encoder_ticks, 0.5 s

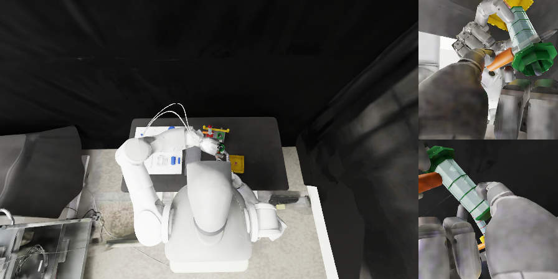R joints 2 -29 53 99 45 24 -12, 383 -83 229, 73 -8 68, -24 -96 15, 27, tips -40 -78 197, -39 -114 197, -19 -77 100, 0 -79 94, 19 -84 81. L joints 121 -23 -43 93 -116 -44 30, 353 -54 275, 6 -43 -90, -29 -87 40, 25, tips -42 81 195, -40 113 196, -17 76 101, 2 78 95, 22 81 85. Camera 48 -4 1268, 37 0 -93, -1 -100 -1
2073,1723,2651,3175,2558,2320,1914,27,-40,-78,197,-39,-114,197,-19,-77,100,0,-79,94,19,-84,81,3423,1783,1560,3111,730,1549,2388,25,-42,81,195,-40,113,196,-17,76,101,2,78,95,22,81,85

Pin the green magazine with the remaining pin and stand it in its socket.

2073,1723,2651,3175,2558,2320,1914,0,-40,-78,197,-39,-113,197,-19,-77,100,0,-79,94,19,-84,81,3465,1764,1545,3142,751,1547,2399,28,-42,82,195,-40,112,196,-17,76,101,2,78,95,22,81,85
